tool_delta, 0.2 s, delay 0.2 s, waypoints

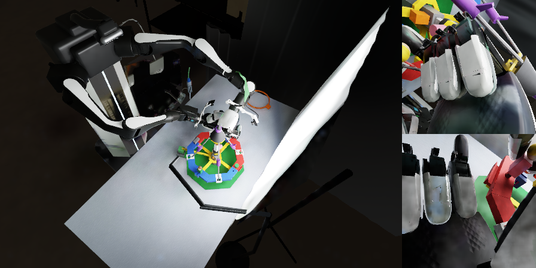R 135 869 650, 68 -42 -60, -61 -77 -16, 90, tips 35 125 70, 36 9 77, 23 74 8, 39 72 -5, 53 72 -17. L 146 893 564, -15 98 9, -63 -2 -78, 14, tips 31 -92 69, 31 -51 72, 20 -74 9, 32 -73 -5, 47 -73 -20. Camera 1024, 0 84 54, 100 0 0

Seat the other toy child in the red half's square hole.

R500500500500500500505t500499500i500500500 L501500507500500500486t500500500i500500500r500500500
